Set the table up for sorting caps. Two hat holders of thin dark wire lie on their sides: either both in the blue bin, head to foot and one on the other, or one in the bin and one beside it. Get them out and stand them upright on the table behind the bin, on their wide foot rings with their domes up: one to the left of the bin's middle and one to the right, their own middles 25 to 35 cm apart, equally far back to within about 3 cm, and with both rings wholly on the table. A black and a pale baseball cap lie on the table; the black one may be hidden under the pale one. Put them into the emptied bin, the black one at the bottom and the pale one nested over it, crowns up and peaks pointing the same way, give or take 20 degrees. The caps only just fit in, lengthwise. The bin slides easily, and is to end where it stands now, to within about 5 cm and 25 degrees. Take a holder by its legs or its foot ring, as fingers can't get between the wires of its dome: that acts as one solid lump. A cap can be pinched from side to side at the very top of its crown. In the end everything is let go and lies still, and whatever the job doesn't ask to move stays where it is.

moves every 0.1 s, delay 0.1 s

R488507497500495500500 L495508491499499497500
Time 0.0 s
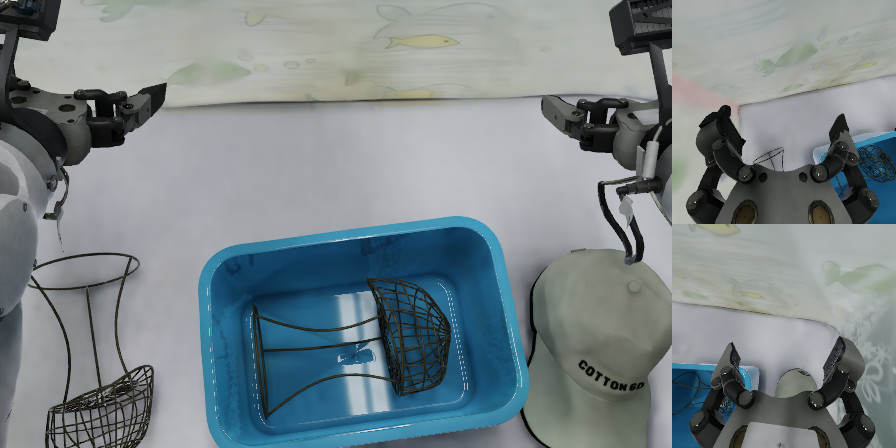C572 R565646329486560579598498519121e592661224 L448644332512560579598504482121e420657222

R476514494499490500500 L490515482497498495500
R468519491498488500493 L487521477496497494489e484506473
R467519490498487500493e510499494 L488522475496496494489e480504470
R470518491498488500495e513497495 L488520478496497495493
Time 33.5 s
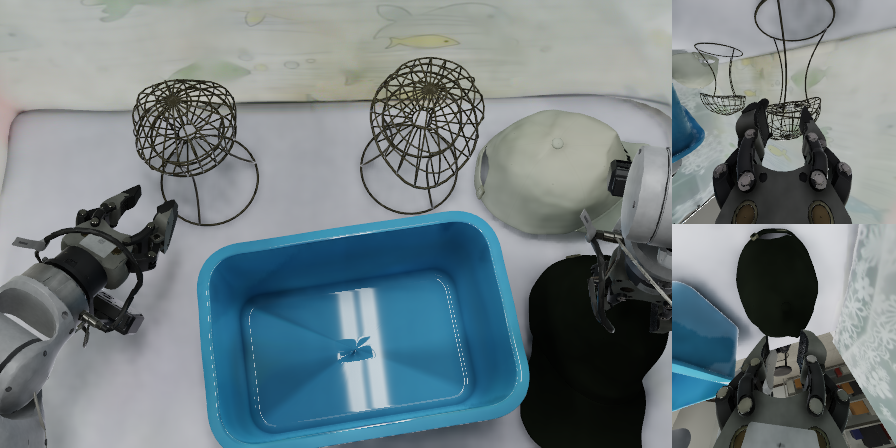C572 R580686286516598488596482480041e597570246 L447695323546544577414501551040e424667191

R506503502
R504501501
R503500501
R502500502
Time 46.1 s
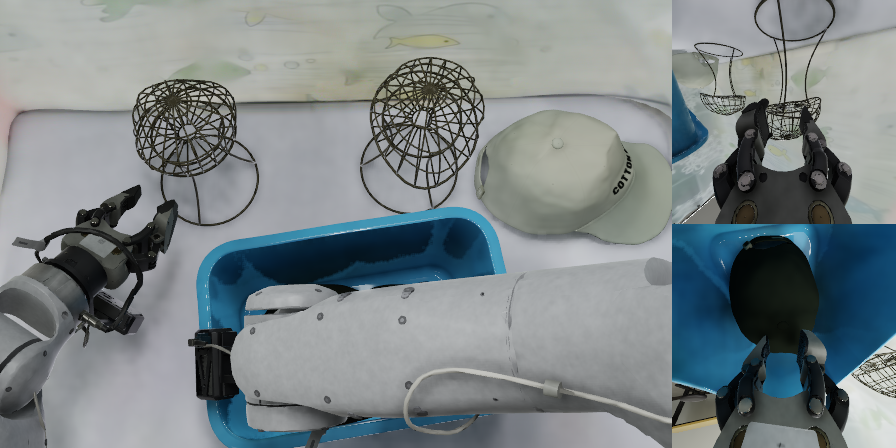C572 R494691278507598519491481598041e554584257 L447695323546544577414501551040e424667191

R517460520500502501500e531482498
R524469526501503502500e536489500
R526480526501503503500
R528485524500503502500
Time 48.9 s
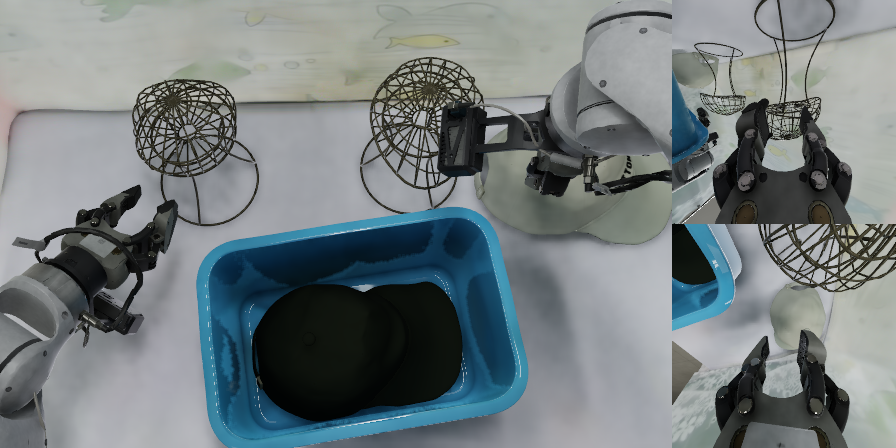C572 R554676325497599514509487599041e596587254 L447695323546544577414501551040e424667191

R523503515501503500500
R521506513501503501500e505513500
R522508514500503502500e503515501
R525509515500504501500
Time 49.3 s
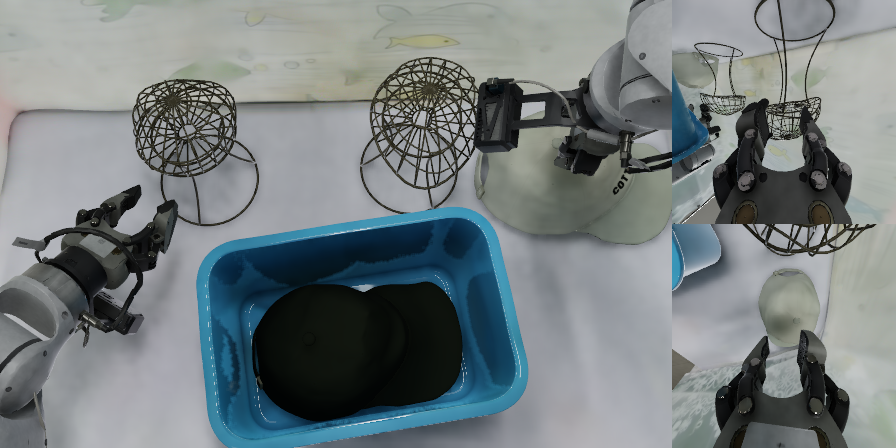C572 R564679331496599514512487598041e597591254 L447695323546544577414501551040e424667191

R519506513
R513507509500502501500
R510507507
R508507506
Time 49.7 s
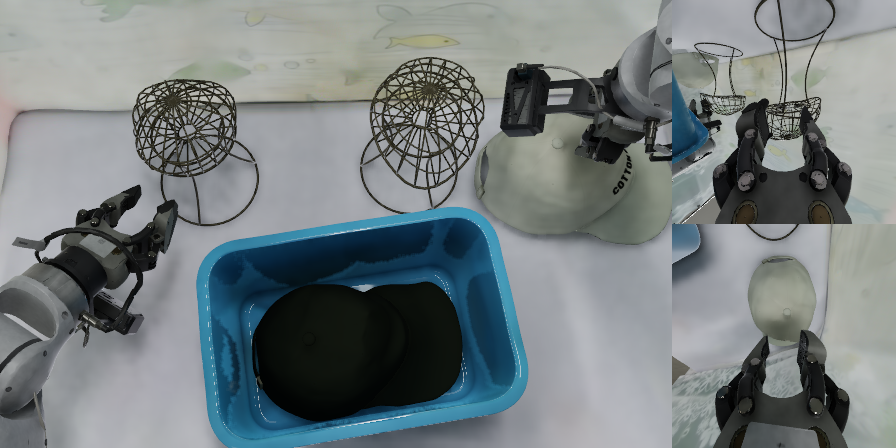C572 R570682335495599513516488598041e596595255 L447695323546544577414501551040e424667191

R506505506
R505504505
R505504505
R505504504
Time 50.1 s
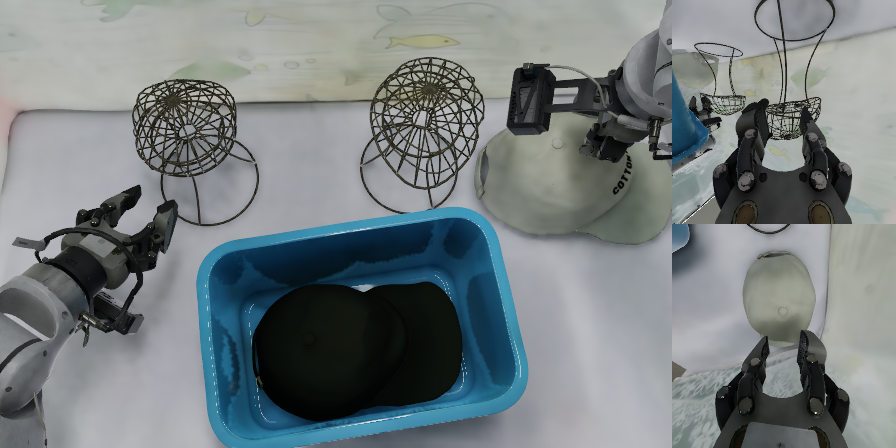C572 R573685336495599513516488598041e595598256 L447695323546544577414501551040e424667191

R505504504501501500500
R503501503
R502499503
R502498503
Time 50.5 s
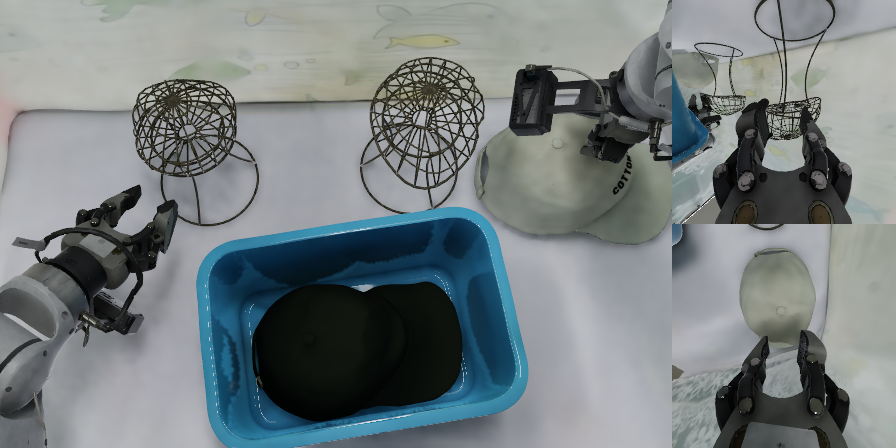C572 R574687337495599513516488598041e595599256 L447695323546544577414501551040e424667191

R501498502
R501498502
R501498502
R502498502
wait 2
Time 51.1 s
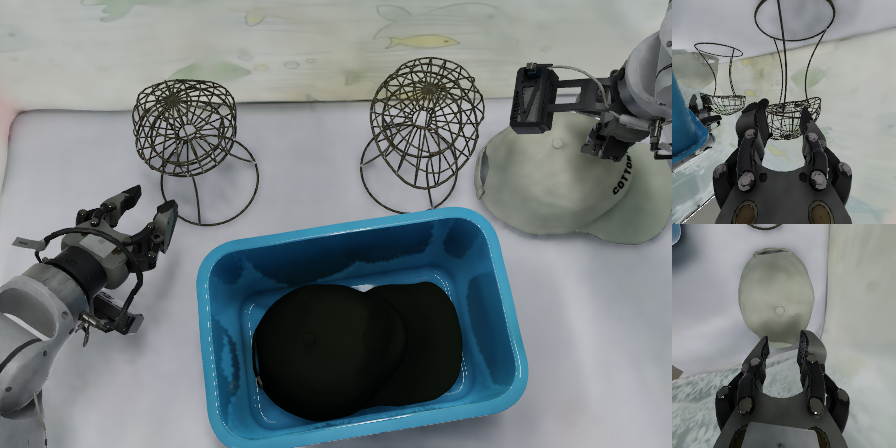C572 R574687337495599514517487598041e595600256 L447695323546544577414501551040e424667191

R500509501
R499519501
R498524500
R498523500
R499519500
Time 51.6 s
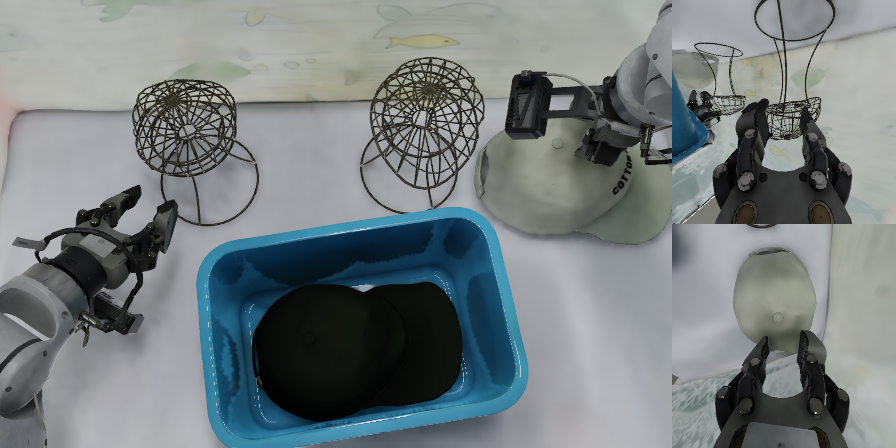C572 R574693338495599514517487598041e593603257 L447695323546544577414501551040e424667191

R499516499
R499510499499499500460
R499505498499499500460
R500503498499500500473
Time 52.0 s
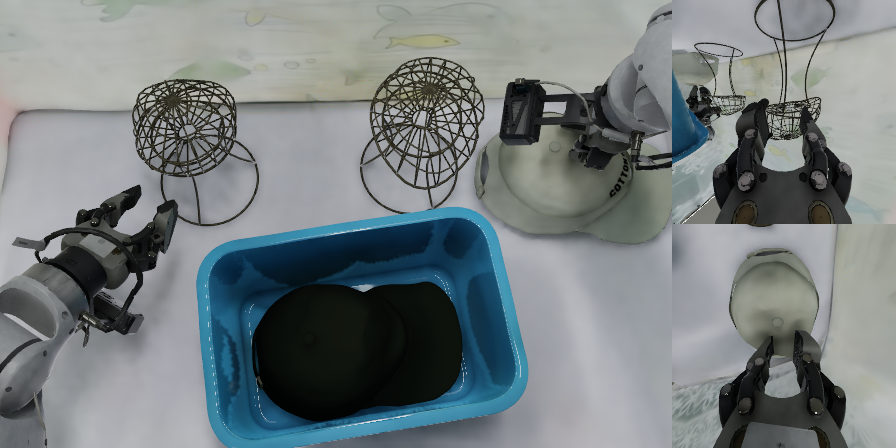C572 R573697339494599514516487598022e591607258 L447695323546544577414501551040e424667191

R501503498500500500485
R501503498500500500485
R500502498499500500485
R500493499
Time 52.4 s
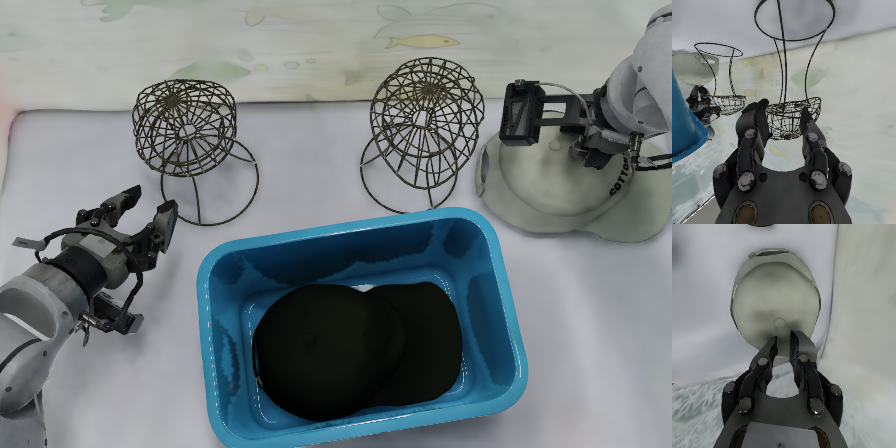C572 R573697339494599514516487598017e591606257 L447695323546544577414501551040e424667191

R500484499
R500475500
R501472500
R501481502
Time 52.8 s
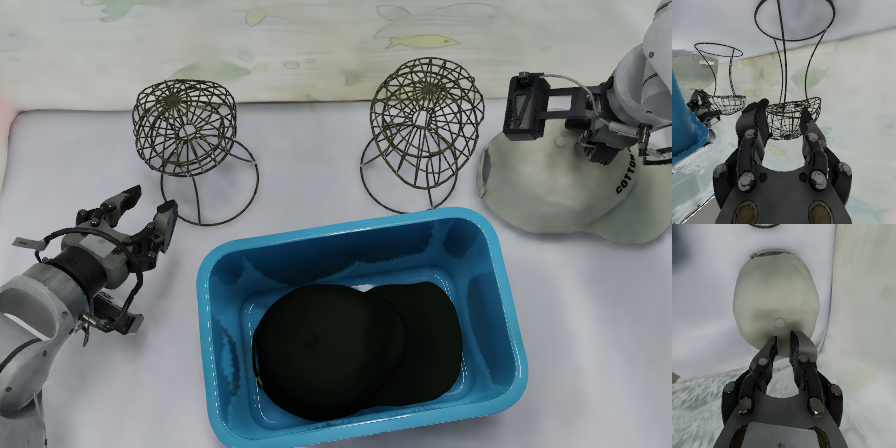C572 R573691338495599513516488598017e592603257 L447695323546544577414501551040e424667191

R500491502
R499498501
R499498501
R499497501
R499498501
R500498501
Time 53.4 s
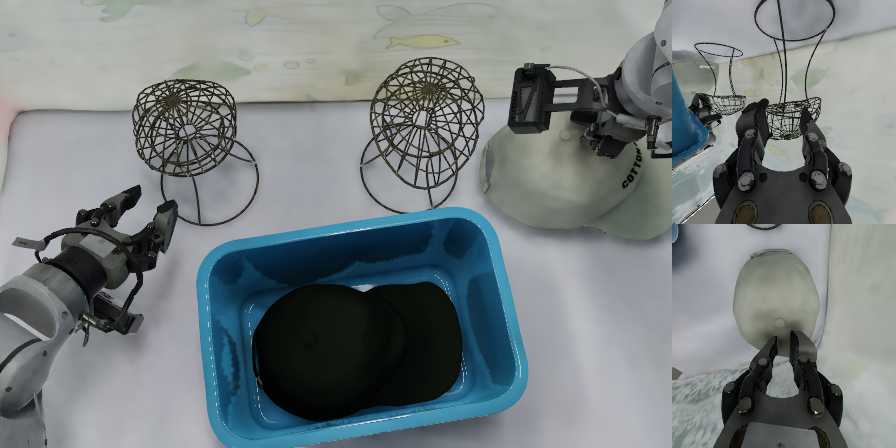C572 R573688338495599513516488598017e593600257 L447695323546544577414501551040e424667191

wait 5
R498487496
R495475491498500501490
R495462488497500502490
R496456486497500502490
